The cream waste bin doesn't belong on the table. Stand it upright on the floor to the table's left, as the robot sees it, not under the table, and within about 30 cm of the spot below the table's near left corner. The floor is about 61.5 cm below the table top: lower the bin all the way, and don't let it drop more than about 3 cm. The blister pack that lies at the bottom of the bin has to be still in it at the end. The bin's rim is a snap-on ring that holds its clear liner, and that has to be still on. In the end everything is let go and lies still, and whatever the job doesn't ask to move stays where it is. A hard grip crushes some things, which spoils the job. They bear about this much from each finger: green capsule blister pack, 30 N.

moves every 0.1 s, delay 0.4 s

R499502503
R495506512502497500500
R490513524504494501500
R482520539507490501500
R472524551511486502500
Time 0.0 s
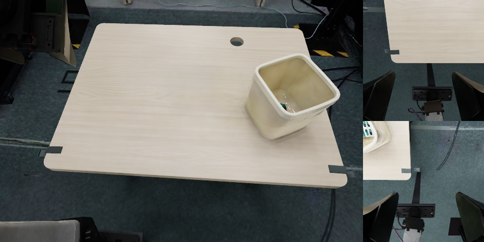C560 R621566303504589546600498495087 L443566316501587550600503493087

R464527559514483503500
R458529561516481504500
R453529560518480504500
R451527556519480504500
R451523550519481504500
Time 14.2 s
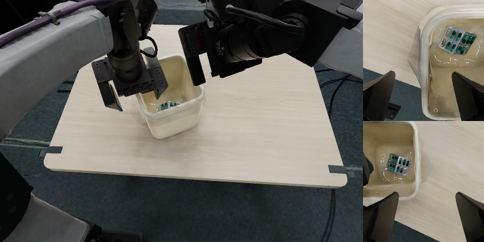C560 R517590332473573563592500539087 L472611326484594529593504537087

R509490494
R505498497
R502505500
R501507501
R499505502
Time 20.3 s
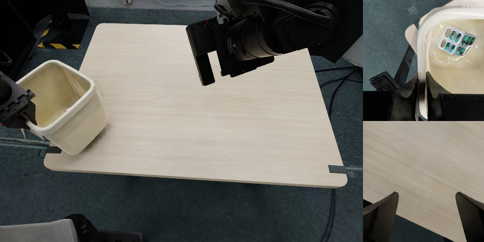C560 R520586329474573563592499539087 L416602305469594512555508583008

L463491500506495501493
L455490499506492502493
L462489502507495502493
L462489502507495503493
L459490501507494503493
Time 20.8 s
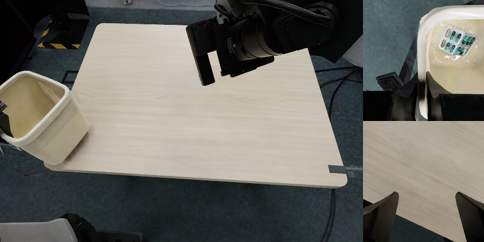C560 R520586329474573563592499539087 L406603298469595506544508590008

L453491498507491503493
L459491501506493503493
L461497501506493503493
L460502500506492504493
L454507497506489504493
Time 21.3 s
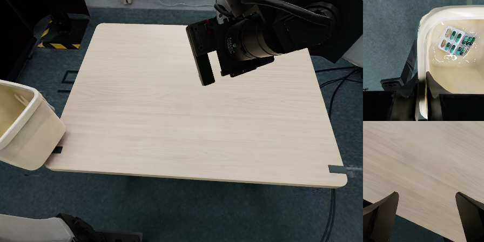C560 R520586329474573563592499539087 L391604293470595500528509596008

L460504499506491505493
L464509503507493505493
L468515505507495506493
L466525503507495505493
L473525502506496504493
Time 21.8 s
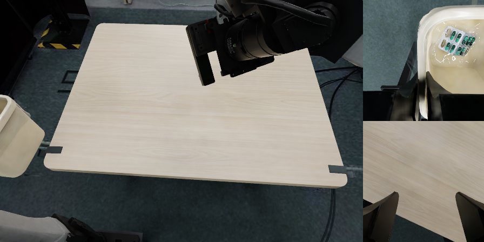C560 R520586329474573563592499539087 L379609288471596495514509599008

L480531502505498503493
L485534505505500503493
L485539506505501504493
L485532506505501503493
L485532506505501504493
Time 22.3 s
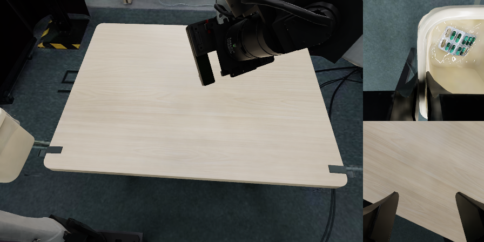C560 R520586329474573563592499539087 L370618286469595494507508599008

L485532507506501505493
L487539507506501505493
L489533506505501503493
L488533507505501504493
L486533508506501505493
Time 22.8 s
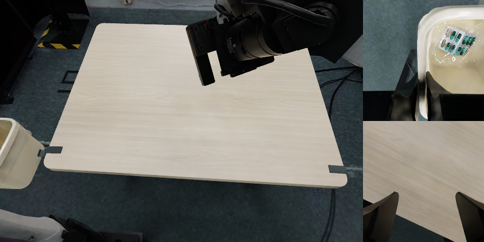C560 R520586329474573563592499539087 L370632286470595494506508599008

L487539507506501505493
L489533507505501503493
L489533507505501503493
L487534508505501505493
L488540507506501505493
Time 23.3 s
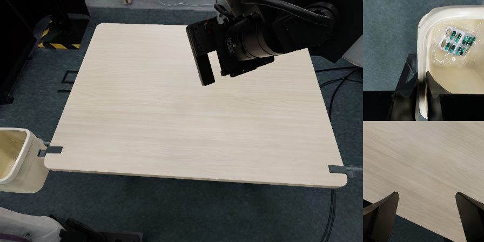C560 R520586329474573563592499539087 L370645285469595494506508600008

L491534506505501503493
L490534507505501503493
L487534508505501504493
L488540508506501505493
L492534506505501504493
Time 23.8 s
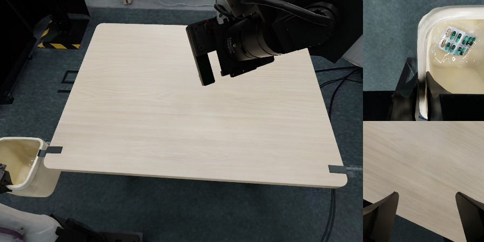C560 R520586329474573563592499539087 L371663285470595494506508599008

L493534506505501503493
L490535507505501504493
L489541508505501504493
L489533508505501504493
L487532509505501504493
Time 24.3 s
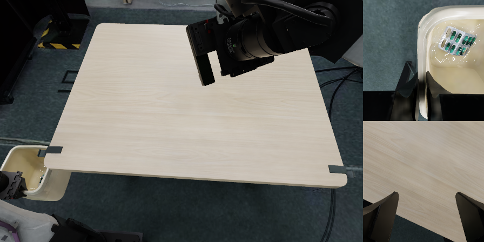C560 R520586329474573563592499539087 L372677285470595494506508599008

L482532512506501506493
L481538513507501506493
L483531512506501505493
L485532511506501505493
L483533512506501505493
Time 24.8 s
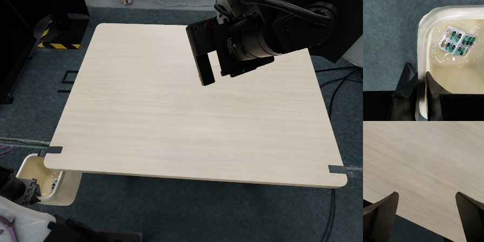C560 R520586329474573563592499539087 L375692283472596493506509599008

L483540512506501505493
L486533510505501504493
L488533509505501504493
L488535510505501504493
L486541511506501504493
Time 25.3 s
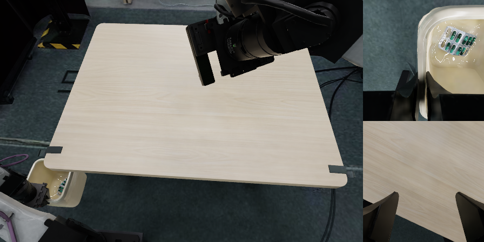C560 R520586329474573563592499539087 L374706283470595494506508599008

L489533509505501503493
L492533508505501503493
L491535509505501503493
L489543509505501504493
L492534508505501503493
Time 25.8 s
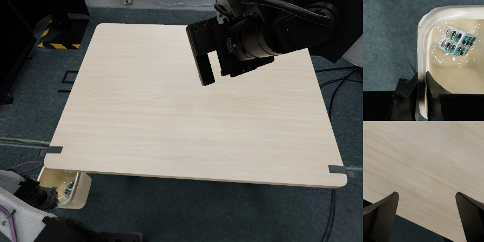C560 R520586329474573563592499539087 L374722284469595494506508600008

L494534507504501502493
L494536508504501502493
L491543509505501503493
L495534506504501502493
L499531504504501501493
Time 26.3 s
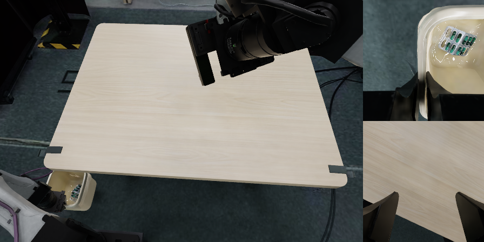C560 R520586329474573563592499539087 L374739283469595495506508600008

L497528506504501501493
L494527508504501501493
L496524506504501500493
L500520504503501499493
L503515502502501498493
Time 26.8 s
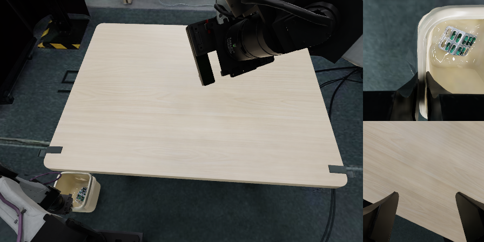C560 R520586329474573563592499539087 L374753283467594495506507600008

L504513502502501498493
L504512502502501498493
L502513503502501498493
L502513503502501498493
L502513502502501498493
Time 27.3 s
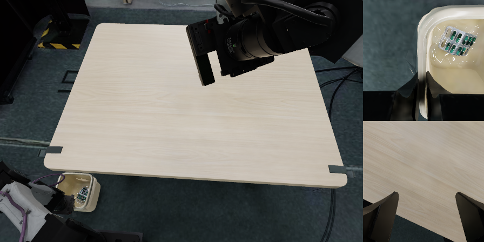C560 R520586329474573563592499539087 L372760284465594497506506600008

L503512502502501498493
L504509502502501498493
L504506502502501498493
L503504502502501498493
L503504502502501498493
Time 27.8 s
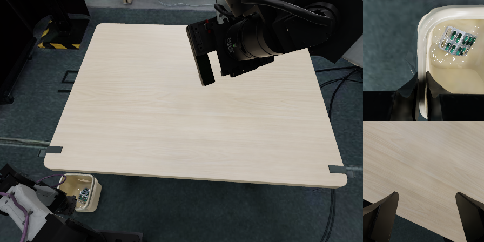C560 R520586329474573563592499539087 L372764285465594497506506600008

L503504502502501498493
L503504502502501498493
L503504502502501498493
L503503501
L504503501
L504502501
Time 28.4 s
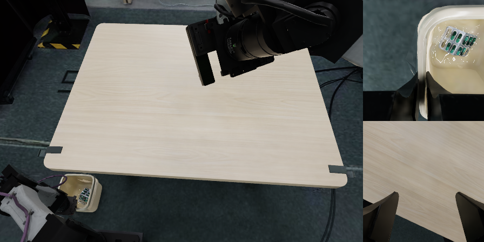C560 R520586329474573563592499539087 L372765284465594497506506600008

L504502501
L504502501
L504502500
L504502500
L503502500
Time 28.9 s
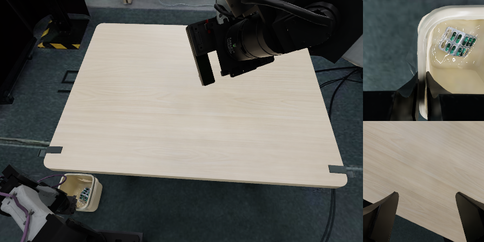C560 R520586329474573563592499539087 L372765285465594497506505600008

L503502500501500499540
L503501500501500499540
L502501498500500500540
L496498497498499501540
L492495498498499502536
L492496498498499502519
L493496499
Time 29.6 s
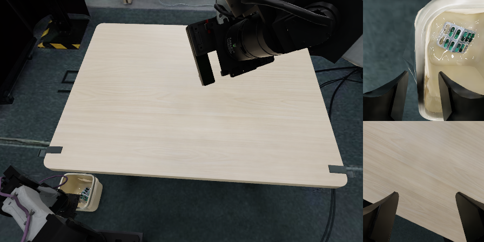C560 R520586329474573563592499539087 L375767286468595500507502600048

L493496499
L493496499
L494496499
L494488500
L494480501
L493466502
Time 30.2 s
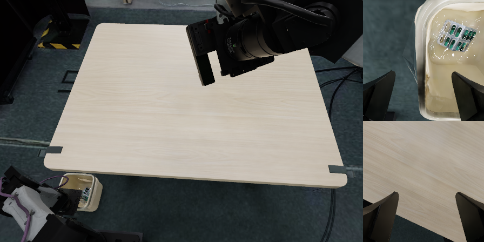C560 R520586329474573563592499539087 L375767285468595500507502600086

L486455506501500504500
L480448509503500506500
L477447511503500507500
L479449510503500506500
L484451508503500505500
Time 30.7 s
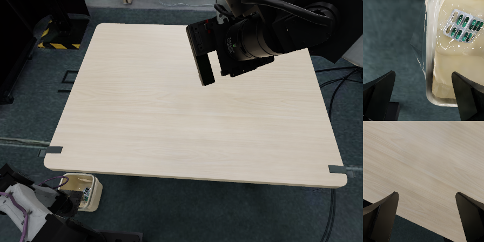C560 R520586329474573563592499539087 L379762283472596496507506600086

L487460507502500505500
L489468506502500504500
L489481506502500504500
L492489505502500503500
L492494505502501503500
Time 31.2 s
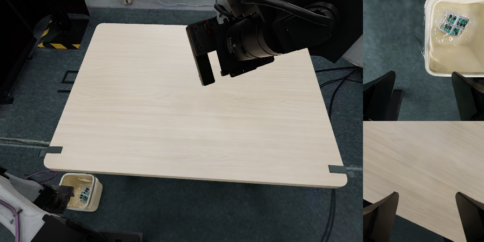C560 R520586329474573563592499539087 L376742284470595497507505600086

L493495504502501503500
L492495505502500503500
L492494505502500503500
L492495505502501503500
L493495504
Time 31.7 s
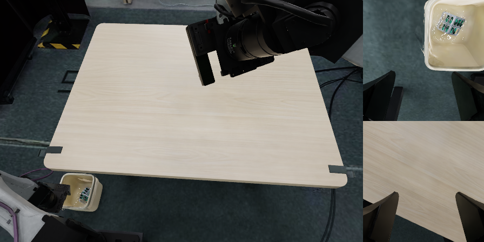C560 R520586329474573563592499539087 L375737284469595497506505600086

L495497504
L498499502
hold
hold
hold
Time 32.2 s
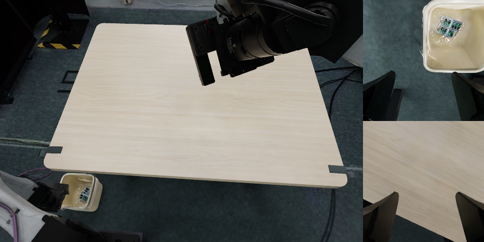C560 R520586329474573563592499539087 L373736285467594499506504600086

hold
hold
hold
hold
hold
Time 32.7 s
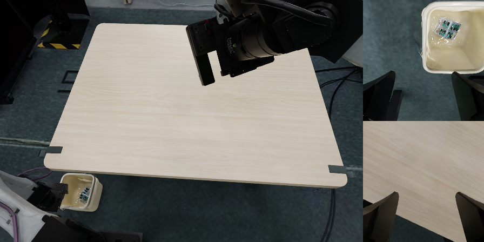C560 R520586329474573563592499539087 L373736285466594499507504600086

hold
hold
hold
hold
hold
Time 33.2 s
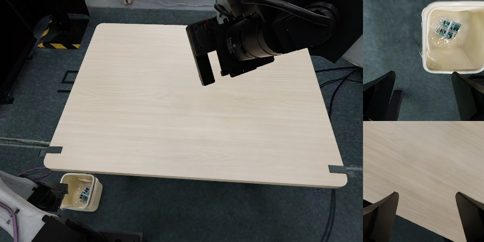C560 R520586329474573563592499539087 L373736285466594499507504600086

done
